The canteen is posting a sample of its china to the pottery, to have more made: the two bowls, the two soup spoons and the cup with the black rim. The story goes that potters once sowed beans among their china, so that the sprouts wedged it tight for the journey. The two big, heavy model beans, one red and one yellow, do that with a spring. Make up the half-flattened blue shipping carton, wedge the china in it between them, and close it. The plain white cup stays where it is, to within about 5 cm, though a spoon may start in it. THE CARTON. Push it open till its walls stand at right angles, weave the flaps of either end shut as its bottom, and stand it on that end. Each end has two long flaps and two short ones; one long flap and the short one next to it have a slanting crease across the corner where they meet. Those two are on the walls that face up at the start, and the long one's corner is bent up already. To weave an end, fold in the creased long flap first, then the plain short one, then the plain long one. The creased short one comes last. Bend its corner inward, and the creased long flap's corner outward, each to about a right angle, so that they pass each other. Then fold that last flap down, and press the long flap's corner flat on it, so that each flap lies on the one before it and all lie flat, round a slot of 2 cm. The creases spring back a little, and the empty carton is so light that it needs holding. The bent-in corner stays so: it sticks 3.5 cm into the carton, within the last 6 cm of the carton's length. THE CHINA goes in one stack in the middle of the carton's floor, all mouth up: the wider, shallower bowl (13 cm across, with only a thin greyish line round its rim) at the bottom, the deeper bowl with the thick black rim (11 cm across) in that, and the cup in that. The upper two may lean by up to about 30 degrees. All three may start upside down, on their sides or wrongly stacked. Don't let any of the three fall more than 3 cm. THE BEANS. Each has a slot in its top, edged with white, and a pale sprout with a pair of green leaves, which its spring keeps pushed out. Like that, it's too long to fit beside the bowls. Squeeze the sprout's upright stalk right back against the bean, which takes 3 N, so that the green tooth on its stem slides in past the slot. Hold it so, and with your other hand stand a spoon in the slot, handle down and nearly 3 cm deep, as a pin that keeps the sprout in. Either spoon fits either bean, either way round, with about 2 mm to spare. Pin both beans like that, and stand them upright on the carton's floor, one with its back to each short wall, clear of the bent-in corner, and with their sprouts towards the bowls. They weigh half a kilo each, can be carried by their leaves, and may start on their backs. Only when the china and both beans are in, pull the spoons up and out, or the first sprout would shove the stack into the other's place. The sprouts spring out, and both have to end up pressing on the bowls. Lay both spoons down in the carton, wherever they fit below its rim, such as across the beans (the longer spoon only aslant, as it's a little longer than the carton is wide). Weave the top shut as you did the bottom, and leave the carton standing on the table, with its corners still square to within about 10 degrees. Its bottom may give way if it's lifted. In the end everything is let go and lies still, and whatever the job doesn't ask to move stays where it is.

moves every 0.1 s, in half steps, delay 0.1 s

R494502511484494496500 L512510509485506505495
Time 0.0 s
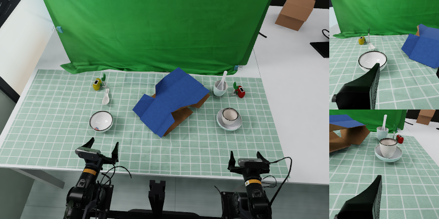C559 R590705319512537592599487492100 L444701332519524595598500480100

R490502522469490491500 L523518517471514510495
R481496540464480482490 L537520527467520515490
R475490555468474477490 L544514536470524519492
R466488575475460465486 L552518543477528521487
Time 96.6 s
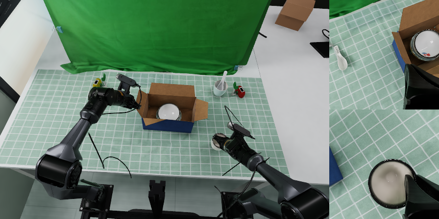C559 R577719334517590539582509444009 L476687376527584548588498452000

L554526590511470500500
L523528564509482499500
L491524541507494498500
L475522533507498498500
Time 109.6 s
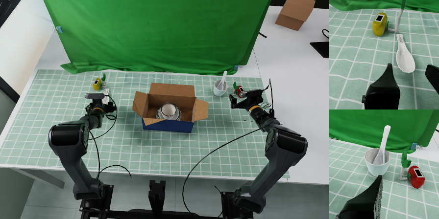C559 R608715401483539591598494521098 L428726396496561579600501505060

R544576531509486516500
R520536514505492508500
R509504505
R504494506
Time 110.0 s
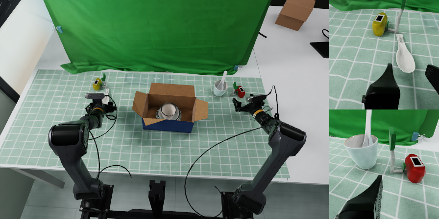C559 R613725405475534591596500526098 L428726396496561579600501505060

R503498503
R503502503
R503502503
R503502503
R503502503
R503502503
R503500503
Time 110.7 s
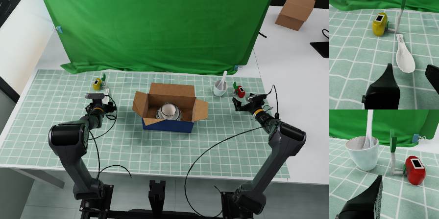C559 R613725405475534591596500527098 L428726396496561579600501505060

R504500501
hold
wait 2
R502504507500506500500 L500508513
R501508515500510500500 L499516521
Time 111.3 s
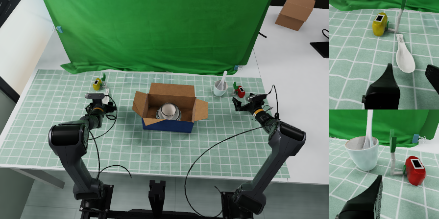C559 R613725405475534591597501526098 L428726396496561579600501505060

R498512527500510500500 L500524530
R495518537498506499500 L499532532498498499500
R495520543 L501532532
R495522543 L501530532500496500500
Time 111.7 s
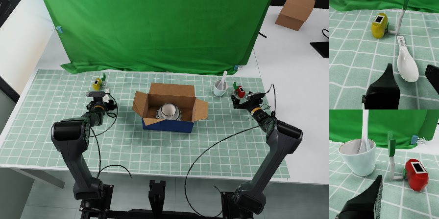C559 R612726411477532592597501524098 L428729401496561579600500505060

R495522543 L501524522
R495520543 L500516511
R498516527 L499510504
R501510513 L499508502
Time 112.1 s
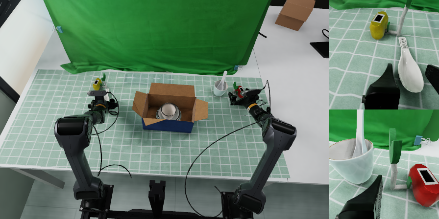C559 R610729417477532592597500524098 L428731404494561579600500507060

R505508504 L499508502
R506506500 L499508502
R506506500 L499508502
R506506500 L500508500
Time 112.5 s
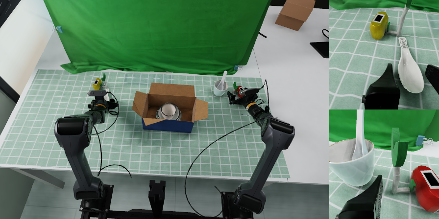C559 R610729418477532592597500524098 L428731404494561579600500507060

R506506500 L500506500
R506506500
R506506500
R506506500
